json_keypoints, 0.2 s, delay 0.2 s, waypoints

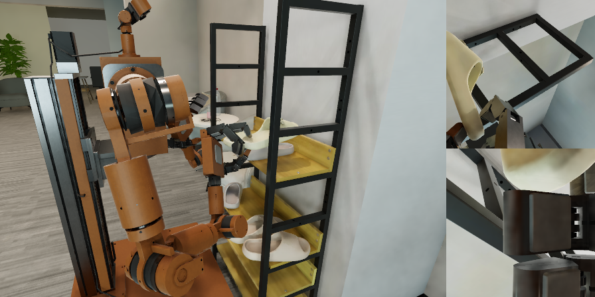R 362 -183 943, 88 -46 6, 19 23 -95, 0, tips -141 -62 119, -143 -100 119, -67 -76 86, -47 -100 72. L 232 12 961, 64 -75 -16, 39 14 91, 90, tips -134 48 137, -182 150 123, -158 180 122, -129 202 111. Camera -31 -916 1230, 35 87 -34, 93 -37 0
{"right": {"points": [256.2, -127.3, 935.7, 360.4, -185.2, 952.6, 364.1, -180.5, 933.5], "thumb": [-140.7, -62.4, 118.7], "index": [-143.5, -100.2, 119.3], "middle": [-66.7, -75.8, 85.8], "ring": [-47.0, -100.3, 72.3]}, "left": {"points": [155.0, 102.3, 980.1, 253.4, 19.9, 1011.2, 210.2, 4.0, 911.3], "thumb": [-134.3, 48.3, 136.8], "index": [-182.0, 149.7, 123.5], "middle": [-158.2, 179.7, 122.5], "ring": [-129.1, 202.4, 111.2]}}

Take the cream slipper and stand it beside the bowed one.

{"right": {"points": [229.5, -193.4, 968.9, 348.6, -195.7, 986.2, 349.8, -190.3, 967.0], "thumb": [-141.7, -62.8, 117.7], "index": [-143.5, -100.3, 119.2], "middle": [-66.5, -75.7, 86.0], "ring": [-47.6, -101.0, 72.9]}, "left": {"points": [155.0, 101.9, 980.1, 253.5, 20.1, 1011.4, 210.8, 3.6, 912.3], "thumb": [-134.4, 48.4, 136.7], "index": [-182.2, 149.9, 123.4], "middle": [-159.0, 180.5, 122.0], "ring": [-129.8, 203.1, 110.9]}}
